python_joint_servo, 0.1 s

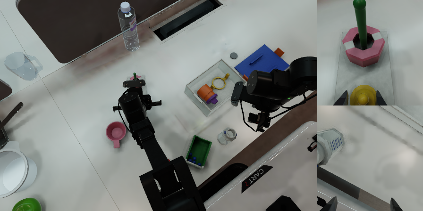R joints 44 93 81 -73 1 12, 218 -91 130, 2 5 -100, 54 -84 -3, 55. L joints -11 118 71 9 13 12, 521 169 32, 68 -35 -64, -46 -89 0, 28. Camera 206 291 772, 30 -21 -93, -57 -82 0
right.servo_j([0.772, 1.619, 1.409, -1.276, 0.011, 0.211])
right.gripper.move(0.055)
left.servo_j([-0.183, 2.055, 1.239, 0.155, 0.224, 0.208])
left.gripper.move(0.028)

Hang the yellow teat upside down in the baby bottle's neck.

left.servo_j([-0.184, 2.056, 1.239, 0.157, 0.222, 0.205])
left.gripper.move(0.027)
